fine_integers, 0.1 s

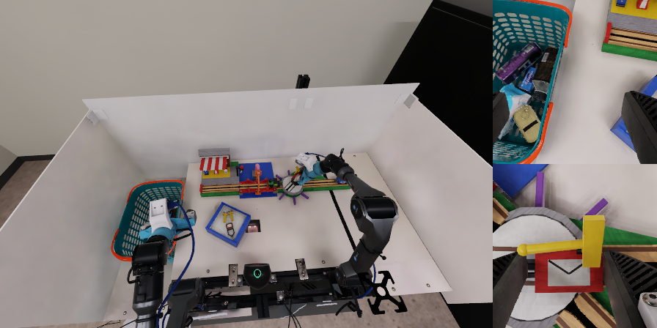R 453 -212 70, 35 35 -87, 71 -70 0, 59. L 213 326 225, 70 12 -71, 17 -99 1, 90. Camera -68 77 866, 62 -3 -79, -7 -100 -1
45307,-21246,6968,-26394,-11001,-6986,5906,21306,32612,22511,-28365,-2433,-11792,8961

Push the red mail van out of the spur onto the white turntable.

44199,-19972,7065,-26446,-10871,-7073,5838,21304,32611,22517,-28373,-2435,-11799,9038
